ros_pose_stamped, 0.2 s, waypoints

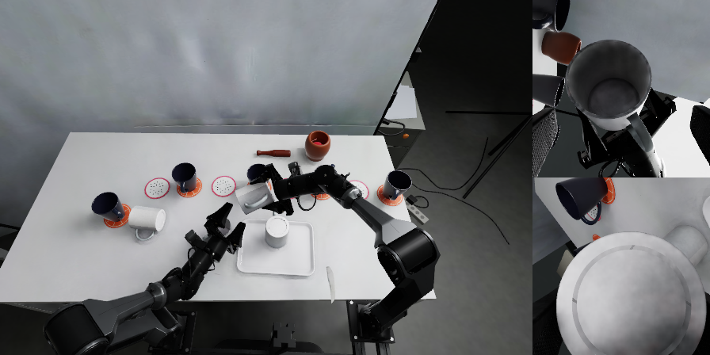R 331 24 215, 18 79 -59, -59 -39 -71, 79. L 256 103 214, 87 -49 4, 12 29 95, 99. Camera -94 26 952, 55 -2 -84, -4 -100 0
right_pose: {position: {x: 0.3306, y: 0.0237, z: 0.2152}, orientation: {x: -0.830, y: 0.322, z: 0.065, w: 0.451}}
right_gripper: {position: 0.0793}
left_pose: {position: {x: 0.2556, y: 0.1027, z: 0.2143}, orientation: {x: 0.536, y: 0.441, z: 0.262, w: 0.671}}
left_gripper: {position: 0.0991}

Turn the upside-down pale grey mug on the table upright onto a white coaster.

right_pose: {position: {x: 0.3288, y: 0.0276, z: 0.2253}, orientation: {x: -0.823, y: 0.321, z: 0.070, w: 0.463}}
right_gripper: {position: 0.0388}
left_pose: {position: {x: 0.2557, y: 0.1006, z: 0.2129}, orientation: {x: 0.535, y: 0.435, z: 0.261, w: 0.675}}
left_gripper: {position: 0.0998}
